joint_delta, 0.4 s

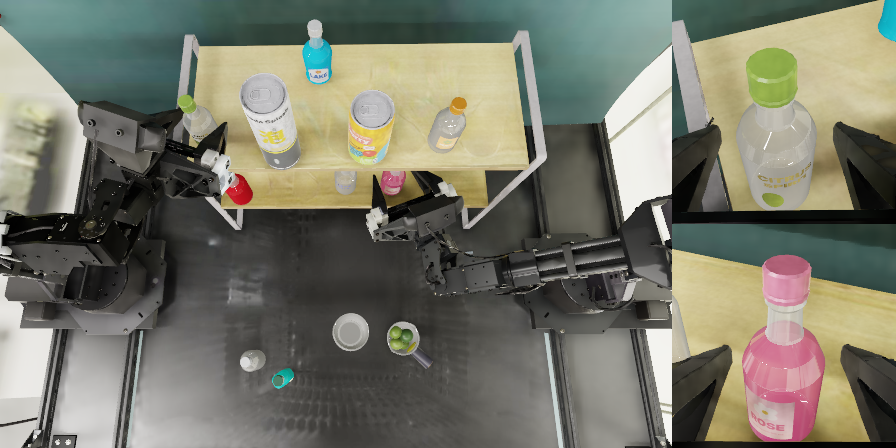R joints 5 5 38 86 -73 -49, 163 -94 214, 93 34 -15, 35 -94 2, 60. L joints -4 -27 25 -111 -77 98, 169 188 393, 89 -30 -34, -32 -95 -1, 59. Camera -117 -4 894, 27 2 -96, 0 -100 -2

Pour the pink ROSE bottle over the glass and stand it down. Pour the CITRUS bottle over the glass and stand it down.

R499501498500501500497 L500500503499500500496
